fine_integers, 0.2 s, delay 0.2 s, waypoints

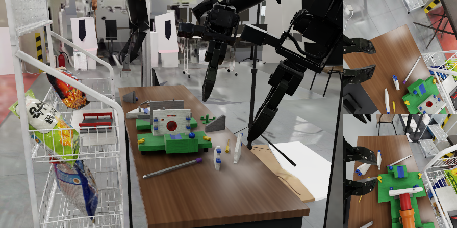R 379 43 177, 31 39 -87, -15 -88 -45, 34. L 360 332 163, 37 -21 -91, -51 -86 -1, 29. Camera 698 1046 438, -20 -94 -29, -98 21 0
37917,4332,17706,-26602,3022,-3756,3403,36024,33242,16316,28609,-7872,6375,2892

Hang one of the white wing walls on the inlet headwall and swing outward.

35891,6578,17666,-26873,-1270,-4656,3261,36006,33190,16289,28543,-7903,6347,2872
